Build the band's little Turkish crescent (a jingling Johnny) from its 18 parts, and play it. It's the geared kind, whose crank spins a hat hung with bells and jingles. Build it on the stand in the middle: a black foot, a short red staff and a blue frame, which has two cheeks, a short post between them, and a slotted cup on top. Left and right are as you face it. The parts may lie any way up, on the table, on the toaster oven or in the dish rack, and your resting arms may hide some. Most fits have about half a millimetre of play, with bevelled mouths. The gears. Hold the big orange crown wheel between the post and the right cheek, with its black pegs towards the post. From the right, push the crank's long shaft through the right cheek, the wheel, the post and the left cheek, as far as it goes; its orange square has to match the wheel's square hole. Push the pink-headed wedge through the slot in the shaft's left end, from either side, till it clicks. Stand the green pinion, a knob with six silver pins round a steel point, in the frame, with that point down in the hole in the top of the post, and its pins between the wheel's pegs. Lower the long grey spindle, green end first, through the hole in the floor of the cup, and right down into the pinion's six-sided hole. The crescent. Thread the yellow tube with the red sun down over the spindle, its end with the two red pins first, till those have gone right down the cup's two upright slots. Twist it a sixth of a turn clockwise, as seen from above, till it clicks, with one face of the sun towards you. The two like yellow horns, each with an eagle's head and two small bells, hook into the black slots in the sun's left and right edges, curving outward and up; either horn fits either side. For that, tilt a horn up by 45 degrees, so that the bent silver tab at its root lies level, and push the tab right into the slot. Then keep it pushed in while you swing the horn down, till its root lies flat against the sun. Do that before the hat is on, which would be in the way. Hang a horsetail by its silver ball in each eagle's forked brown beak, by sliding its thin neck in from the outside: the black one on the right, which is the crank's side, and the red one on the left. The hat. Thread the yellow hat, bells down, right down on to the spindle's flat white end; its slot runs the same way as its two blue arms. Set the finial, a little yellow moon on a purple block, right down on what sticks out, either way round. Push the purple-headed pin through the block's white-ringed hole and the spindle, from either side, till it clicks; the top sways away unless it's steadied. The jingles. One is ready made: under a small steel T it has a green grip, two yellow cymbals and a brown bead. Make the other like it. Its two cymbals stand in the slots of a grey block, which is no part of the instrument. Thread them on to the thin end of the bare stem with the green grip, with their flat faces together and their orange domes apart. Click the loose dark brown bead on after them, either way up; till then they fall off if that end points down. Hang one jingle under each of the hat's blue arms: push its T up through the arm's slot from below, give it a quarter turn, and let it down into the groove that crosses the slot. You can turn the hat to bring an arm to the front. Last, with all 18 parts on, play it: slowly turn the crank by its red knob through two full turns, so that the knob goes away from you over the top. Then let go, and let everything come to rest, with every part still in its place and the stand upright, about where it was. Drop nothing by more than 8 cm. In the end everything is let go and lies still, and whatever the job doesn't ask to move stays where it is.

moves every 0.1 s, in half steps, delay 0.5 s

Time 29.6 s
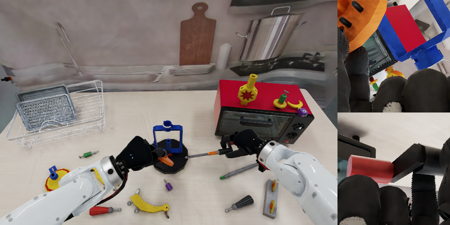C547 R550653343431572493513502401015e599605233 L492634325543587526560451564007e396595235

R509498505 L515506497517518524497
R506500505500504500490 L518508496519518525497
R505500507500506500490 L518508496519518525497
R504498508 L518508496517518524497
R502498507500504500490 L515510497517518524497
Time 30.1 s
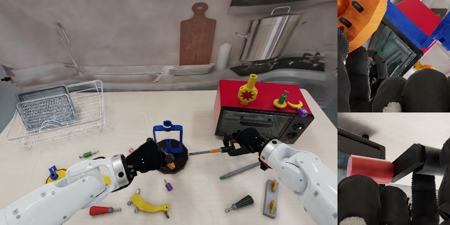C547 R553652345431573495510503401015e599605233 L496637323527590535579459545007e397594241

R501496508502506501490 L514510498517518524497
R500496510 L514508498517518524497
R498498506 L510504500510510513497
R498498509500504500490 L509504502510510513497
R498500509 L508508503515514520497
